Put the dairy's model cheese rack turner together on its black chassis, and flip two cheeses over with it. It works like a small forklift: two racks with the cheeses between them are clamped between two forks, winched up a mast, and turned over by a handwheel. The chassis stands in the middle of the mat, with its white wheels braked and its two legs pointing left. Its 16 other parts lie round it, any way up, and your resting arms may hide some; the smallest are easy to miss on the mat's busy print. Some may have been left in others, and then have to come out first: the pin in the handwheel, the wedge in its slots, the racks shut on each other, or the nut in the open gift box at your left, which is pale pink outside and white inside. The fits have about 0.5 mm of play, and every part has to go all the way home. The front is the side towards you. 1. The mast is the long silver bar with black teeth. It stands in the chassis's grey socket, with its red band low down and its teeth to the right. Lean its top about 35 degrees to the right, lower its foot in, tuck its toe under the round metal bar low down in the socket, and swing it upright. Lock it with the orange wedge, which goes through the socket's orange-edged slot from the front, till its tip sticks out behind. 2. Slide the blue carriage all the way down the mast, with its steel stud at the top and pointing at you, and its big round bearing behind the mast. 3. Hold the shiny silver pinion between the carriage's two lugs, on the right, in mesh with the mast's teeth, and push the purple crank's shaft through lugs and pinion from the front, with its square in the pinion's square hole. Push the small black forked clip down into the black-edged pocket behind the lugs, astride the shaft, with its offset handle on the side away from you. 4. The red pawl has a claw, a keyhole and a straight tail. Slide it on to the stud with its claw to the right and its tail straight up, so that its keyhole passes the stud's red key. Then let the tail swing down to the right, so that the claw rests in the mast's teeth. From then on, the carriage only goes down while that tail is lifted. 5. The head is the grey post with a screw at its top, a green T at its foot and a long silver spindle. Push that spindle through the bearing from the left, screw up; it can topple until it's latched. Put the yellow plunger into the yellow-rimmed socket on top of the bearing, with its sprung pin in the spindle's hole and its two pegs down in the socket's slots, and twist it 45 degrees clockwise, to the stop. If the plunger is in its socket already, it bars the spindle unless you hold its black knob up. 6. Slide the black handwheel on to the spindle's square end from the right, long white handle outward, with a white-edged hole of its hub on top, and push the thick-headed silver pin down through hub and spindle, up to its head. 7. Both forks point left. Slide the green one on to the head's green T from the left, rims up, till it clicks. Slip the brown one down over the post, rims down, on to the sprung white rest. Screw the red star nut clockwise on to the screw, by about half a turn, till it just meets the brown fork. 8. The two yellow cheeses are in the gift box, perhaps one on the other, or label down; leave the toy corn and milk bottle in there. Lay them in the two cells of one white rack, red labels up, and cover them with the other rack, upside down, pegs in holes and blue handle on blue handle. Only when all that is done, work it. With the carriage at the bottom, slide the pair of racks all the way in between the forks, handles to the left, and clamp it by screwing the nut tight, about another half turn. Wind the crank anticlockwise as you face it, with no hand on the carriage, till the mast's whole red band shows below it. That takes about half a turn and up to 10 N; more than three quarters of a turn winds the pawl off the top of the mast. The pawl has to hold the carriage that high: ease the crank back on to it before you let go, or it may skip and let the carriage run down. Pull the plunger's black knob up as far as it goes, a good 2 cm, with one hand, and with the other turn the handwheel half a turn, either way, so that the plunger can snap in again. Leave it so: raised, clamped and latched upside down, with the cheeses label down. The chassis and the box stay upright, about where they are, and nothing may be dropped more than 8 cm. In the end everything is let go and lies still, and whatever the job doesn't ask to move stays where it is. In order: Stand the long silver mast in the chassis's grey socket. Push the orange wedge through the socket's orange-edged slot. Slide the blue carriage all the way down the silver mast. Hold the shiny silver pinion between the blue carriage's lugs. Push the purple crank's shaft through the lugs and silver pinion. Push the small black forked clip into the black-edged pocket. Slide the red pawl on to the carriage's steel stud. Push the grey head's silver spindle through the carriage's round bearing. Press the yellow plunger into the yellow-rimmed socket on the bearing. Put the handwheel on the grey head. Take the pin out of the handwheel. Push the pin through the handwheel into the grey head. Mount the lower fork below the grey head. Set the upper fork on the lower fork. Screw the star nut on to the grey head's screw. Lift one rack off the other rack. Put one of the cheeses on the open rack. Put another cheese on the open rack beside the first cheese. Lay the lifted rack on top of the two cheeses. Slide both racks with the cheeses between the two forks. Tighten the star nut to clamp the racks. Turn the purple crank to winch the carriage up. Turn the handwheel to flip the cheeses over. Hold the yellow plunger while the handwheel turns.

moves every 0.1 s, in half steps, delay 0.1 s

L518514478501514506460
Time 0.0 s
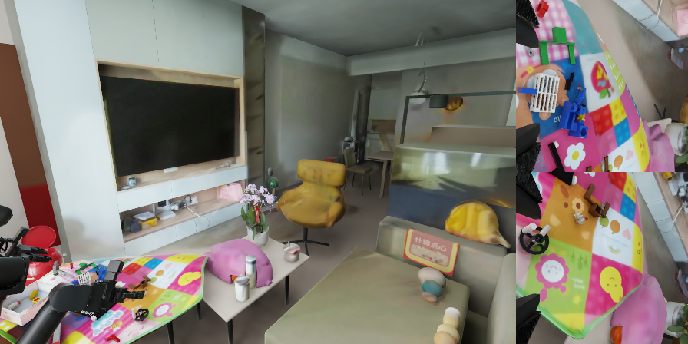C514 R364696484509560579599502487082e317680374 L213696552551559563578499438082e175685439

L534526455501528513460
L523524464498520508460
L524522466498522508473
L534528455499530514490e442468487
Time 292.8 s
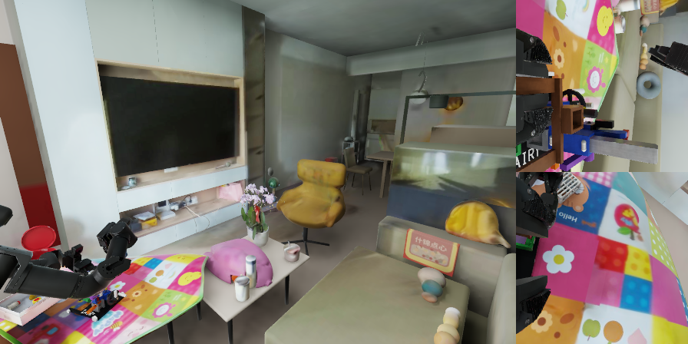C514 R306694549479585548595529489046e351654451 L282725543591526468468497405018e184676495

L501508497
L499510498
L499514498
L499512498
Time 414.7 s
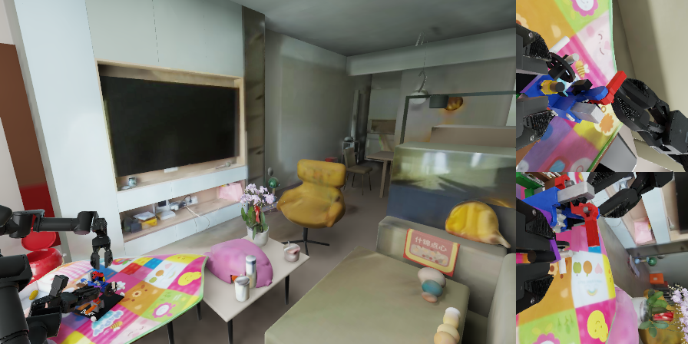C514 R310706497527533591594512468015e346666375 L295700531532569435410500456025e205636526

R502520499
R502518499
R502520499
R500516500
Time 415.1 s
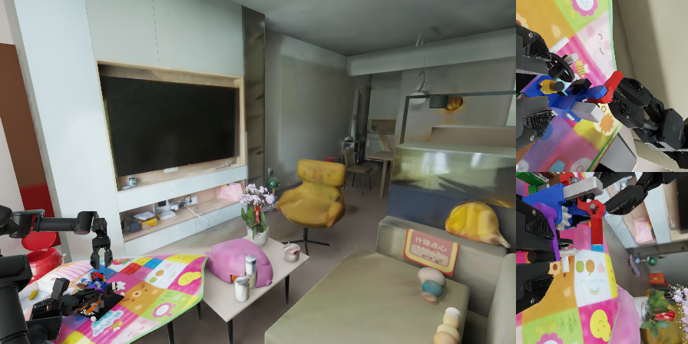C514 R311709497527532591594512468015e346667374 L295700531532569435410500456025e205636526

R500516500
R500516500
R500516500
R499518498
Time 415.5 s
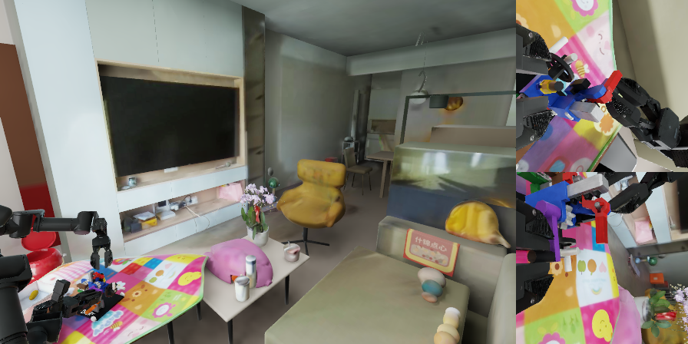C514 R311711497527532591594512468014e345667374 L295700531532569435410500456025e205636526

R499514498
R499510498
R499508498
R499508498
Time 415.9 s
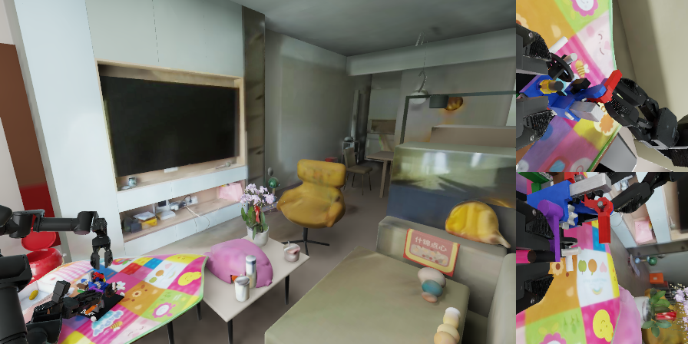C514 R311711497527532591594512468014e345668374 L295700531532569435410500456025e205636526

R499508498
R499508498
R499506498
hold
hold
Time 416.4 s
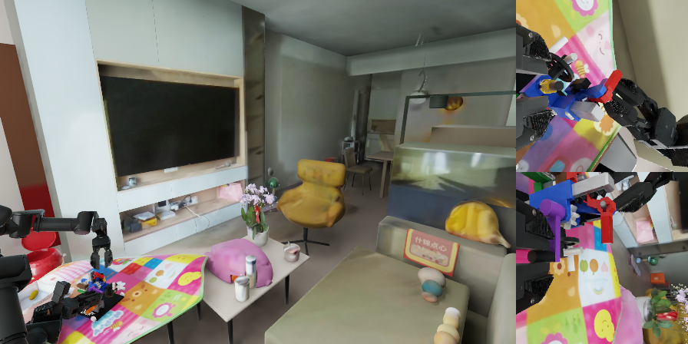C514 R311712497527533591594512468014e345668374 L295700531532569435410500456025e205636526

R500500500500500500515
R500500500500500500515
R498500501500500500512
R498500501500500500505
hold
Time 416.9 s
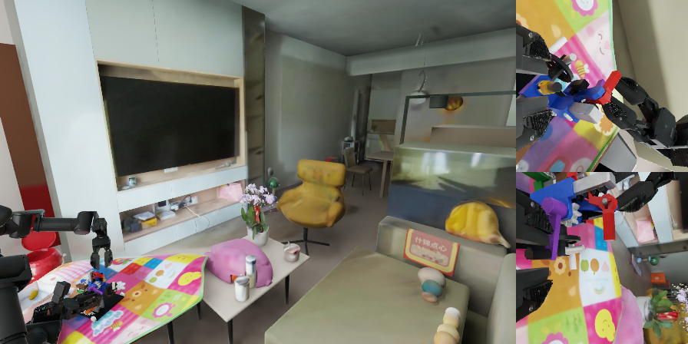C514 R311713497527533590594512468027e345667374 L295700531532569435410500456025e205636526

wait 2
R495494487
R493490476
R491490473
R494494485
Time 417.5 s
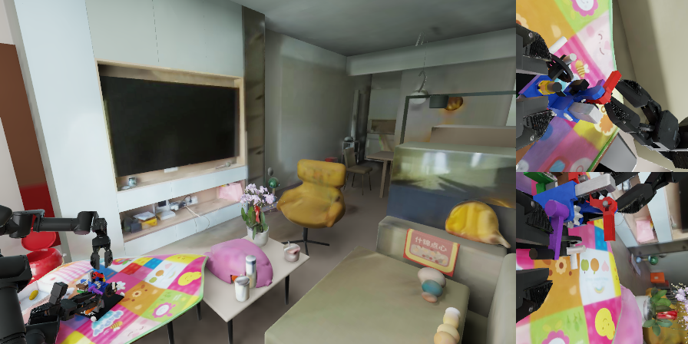C514 R310711494527533590594512467027e345666373 L295700531532569435410500456025e205636526

R495494487
R497494486
R494494485
R496494489
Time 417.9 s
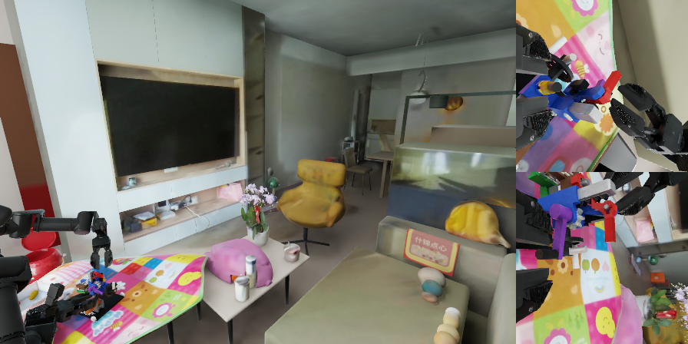C514 R309710491527533590594512467027e345665371 L295700531532569435410500456025e205636526

R496494489
R496496489
R496496489
R498496492
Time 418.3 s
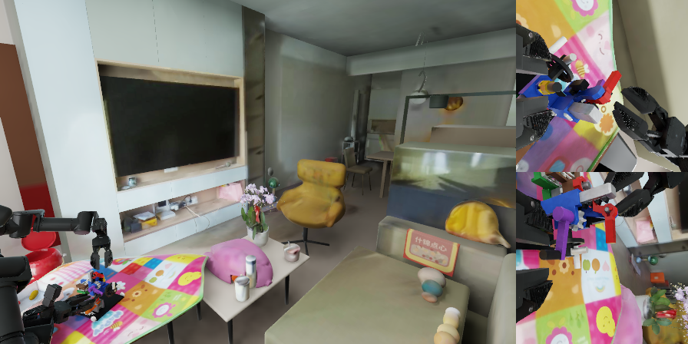C514 R308710489527533590594512467027e346664370 L295700531532569435410500456025e205636526

R498498497
hold
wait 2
R506498510499494514500
R512496521498490529500
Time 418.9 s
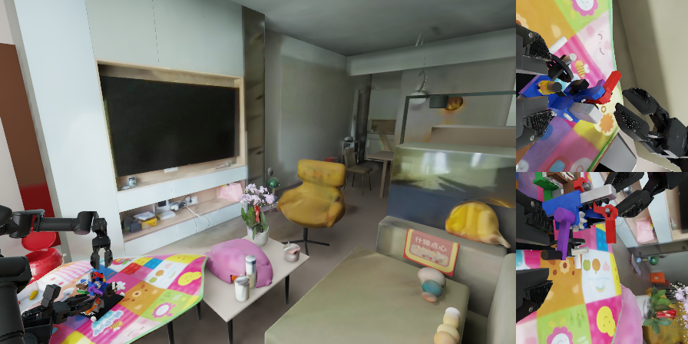C514 R308711489523536590594517469027e348662371 L295700531532569435410500456025e205636526

R523488528499490531500
R521488529500488532500
R519488530502488531500
R519490530501490530500
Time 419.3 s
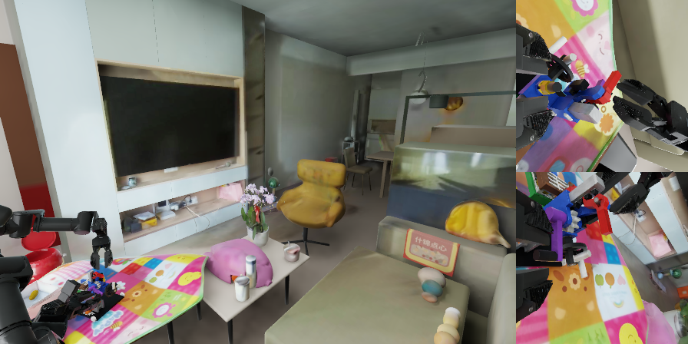C514 R311710494506541591589540476027e356654373 L295700531532569435410500456025e205636526

R521496529499490531500
R523500528499488531500
R523502528501488530500
R524502530499490531500
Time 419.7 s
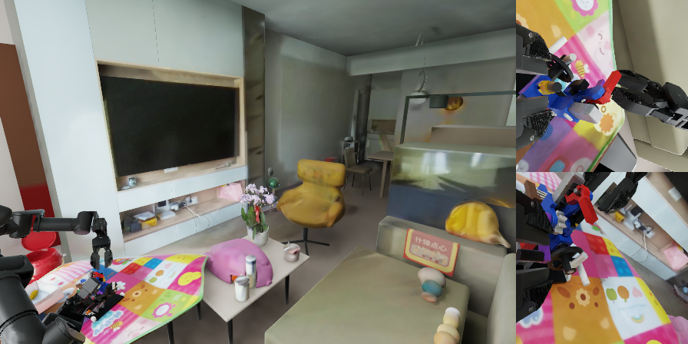C514 R314711499487542590578561483028e363648376 L295700531532569435410500456025e205636526

R523506528499490531500
R524504530501488530500
R525510527499488531500
R527510531498490529500e501512513
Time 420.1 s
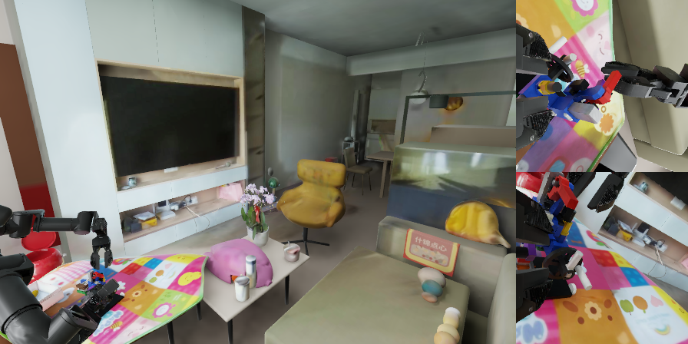C514 R316712504469538587561578488028e366646380 L295700531532569435410500456025e205636526

R527514531498490529500e495524516
R527512531500490532500
R528516530499490531500
R527518531497490531500
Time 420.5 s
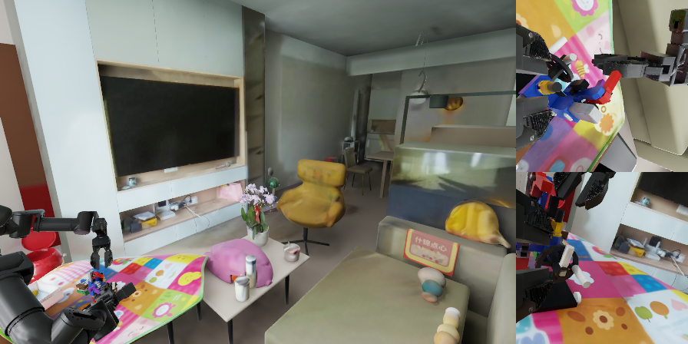C514 R319715509454530583542590491028e365651385 L295700531532569435410500456025e205636526

R527522531497490531500
R527526531497492531500
R525526527498492529500
R523524524498494524500
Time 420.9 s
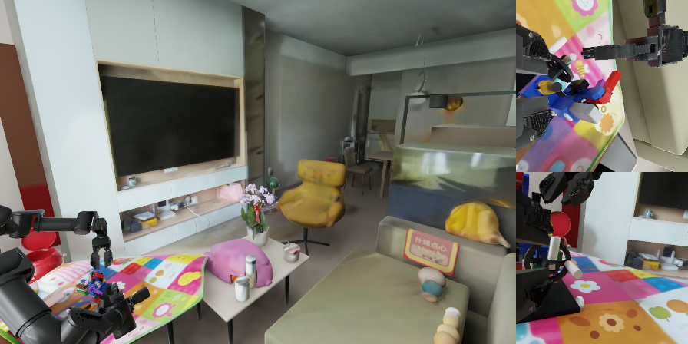C514 R322720514441519578519598491028e362659395 L295700531532569435410500456025e205636526

R521520520497496520500
R512512514500498512500
R510508510500498509500
R508506509499496510500
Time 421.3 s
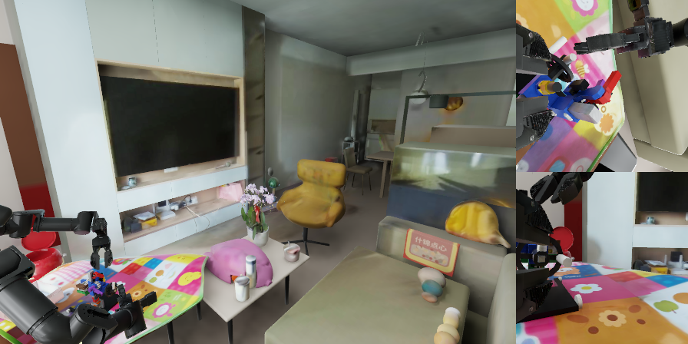C514 R325723517437512577509599491028e360664404 L295700531532569435410500456025e205636526

R509508511499496510500
R509506511499498510500
R508508509499498510500
R508508509500498509500
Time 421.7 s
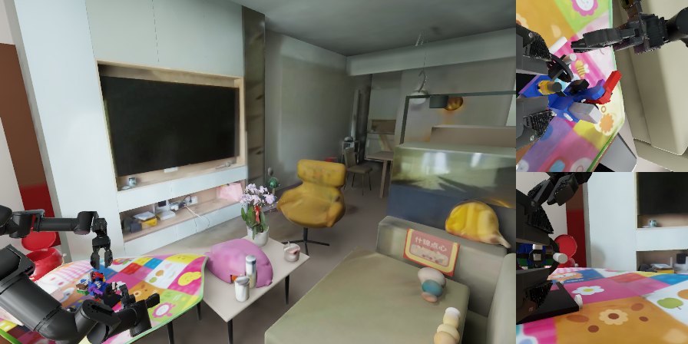C514 R326724518434508575502600490028e359665411 L295700531532569435410500456025e205636526

R508506509499498507500
R506504506
R503500505
hold
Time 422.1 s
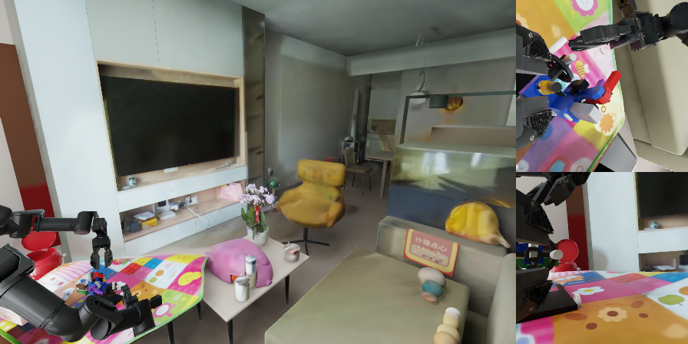C514 R327725519433507574499599490028e357666416 L295700531532569435410500456025e205636526

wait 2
R489496513 L502512492499498503500
R480496525 L504526482
R473496534 L507534471
R475498533 L511532471
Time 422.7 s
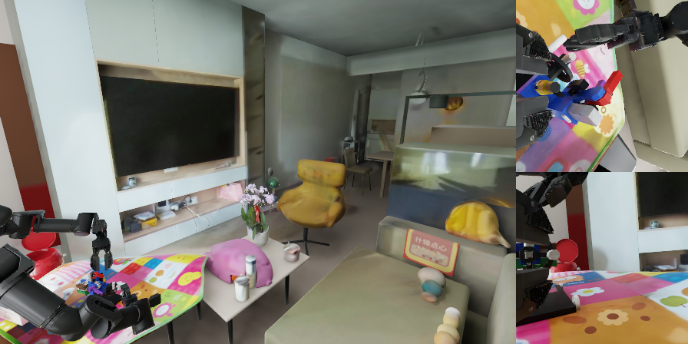C514 R323725523433507574499599490028e356667418 L296704528532569436411499455025e205637526

R479500528 L511528475
R490500515 L506516485
R498500505500500500473 L499506494501500502475
R503502501500500500473 L500502500500500500475
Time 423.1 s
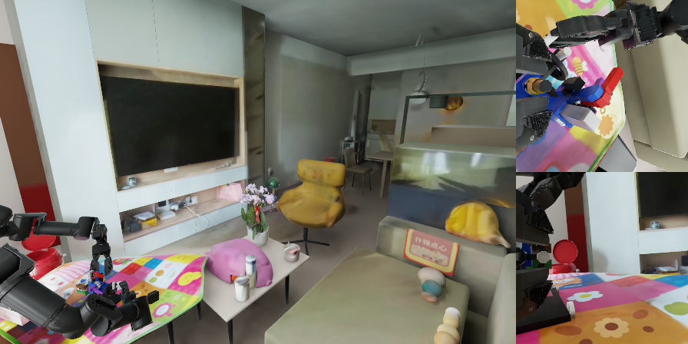C514 R320725527433507574499599490019e355668420 L297708524532569435411499455017e206639525

R500500500500500500481 L499500503500500500483
R500500500500500500488 L498500504500498500487
R500500500500500500488 L499500503500498500487
R500500500500500500488 L499500503500500500487
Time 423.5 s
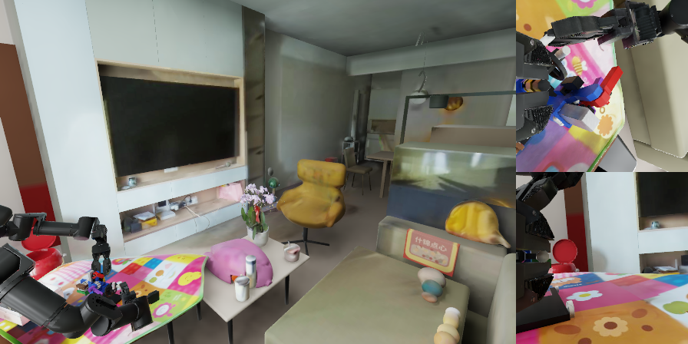C514 R320725527433506574499599490013e355668420 L297708524532569435411499455014e206639525

L499490503500506500490
L499482503500512500490
L499478503500512500490
L499488503
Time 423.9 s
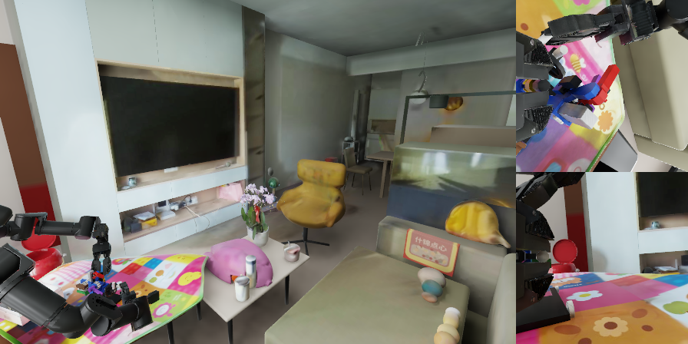C514 R320725527433506574498599490013e355668420 L297706524528569433408499460014e208638525

L501488502
L501486502
L501482502
L501482502
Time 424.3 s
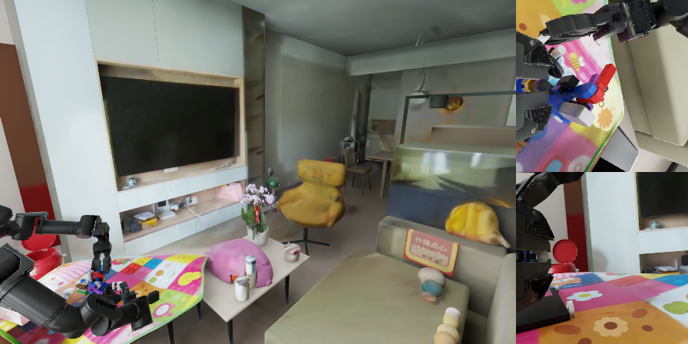C514 R320725527433506574498599490013e355668420 L297704524527569433408498461014e209638525

L501482502
L499484503
L499488503
L501492502
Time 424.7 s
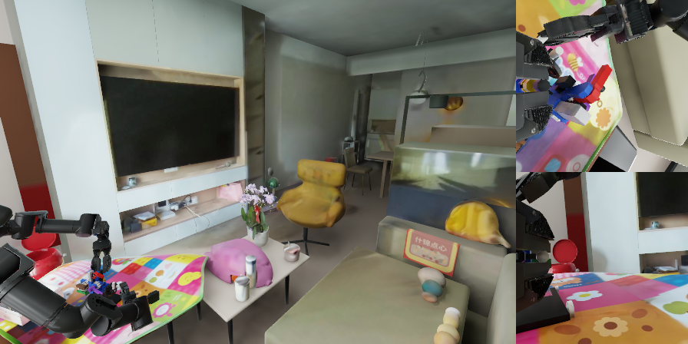C514 R320725527433506574498599490013e355668420 L297702524527569433408498461014e209637526

L501494502
L501494502
L500494500
L500496500
L501496502
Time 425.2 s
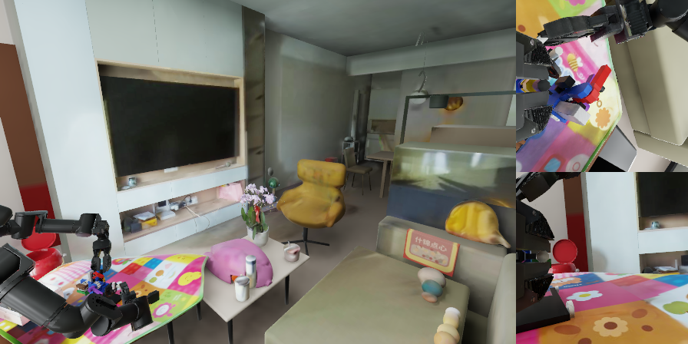C514 R320725527433506574498599490013e355668420 L297702524527569433408498461014e208637526

hold
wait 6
R500488500
R500478500
R500472496
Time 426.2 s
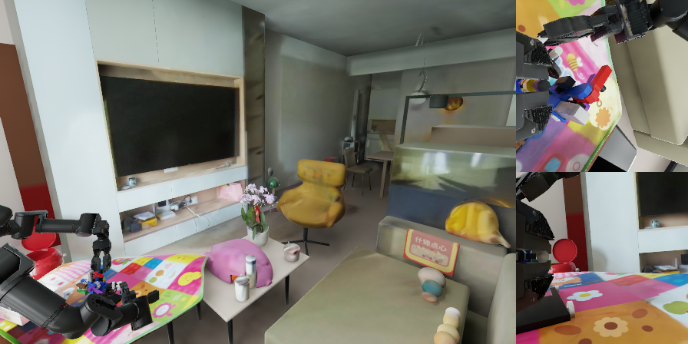C514 R320724527433507574499599489013e355668419 L297702524527569433408498461014e208637526

R498470492
R495474487
R493478483
R493482479
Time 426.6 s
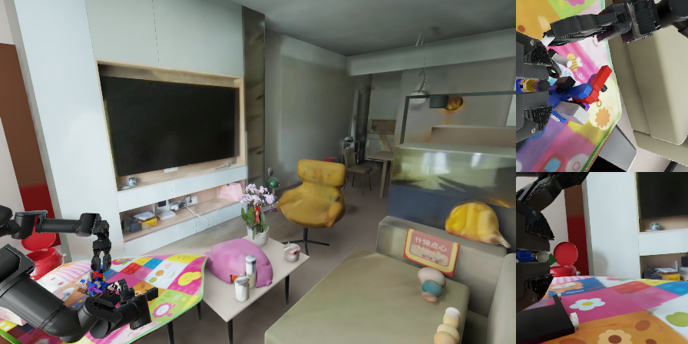C514 R319719525433507574499599490013e357667414 L297702524527569433408498461014e209636526

R492486477
R491492475
R492496474
R492502474
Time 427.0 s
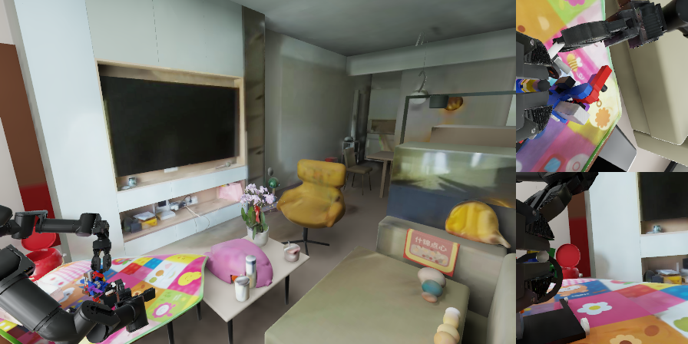C514 R318717520433506574498600490013e359666408 L297702524527569433408498461014e209636526

R492506474
R492510474
R492514474
R494520478
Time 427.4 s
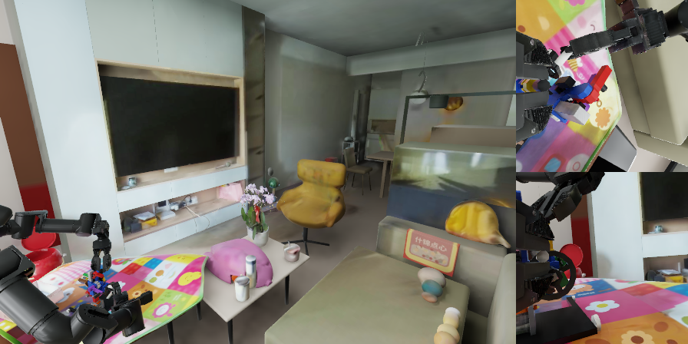C514 R316718515433506574498600490013e359665405 L297702524527569433408498461014e209636526

R496522481
R498524488 L500502500
R498522492 L500504500
R500516496 L499506498
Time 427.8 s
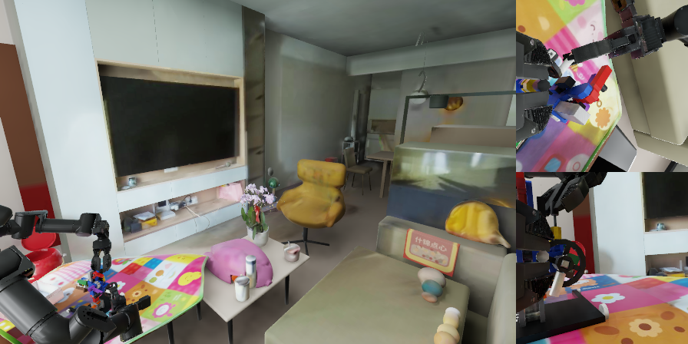C514 R316722512433507574499599490013e358666403 L297702525527569433408499461014e209637526

R501508497 L499504498
R500506500e492508498 L499508498
R500508500e490510499 L499512498
R500508500 L499514498
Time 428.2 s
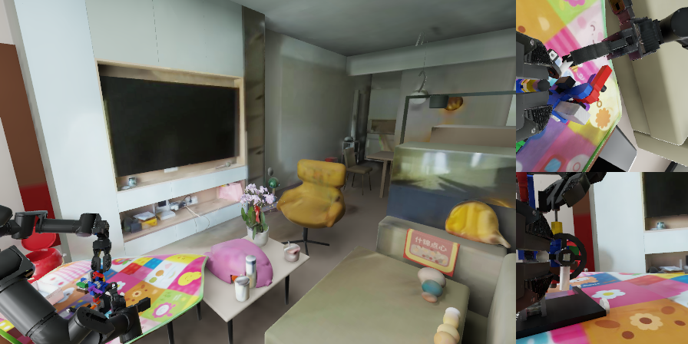C514 R315724512433507574499599490013e357667404 L297702525527569433408499461014e209637526

R501506502 L499514498
L499514498
R501502502 L497514499
R501498502 L497516499
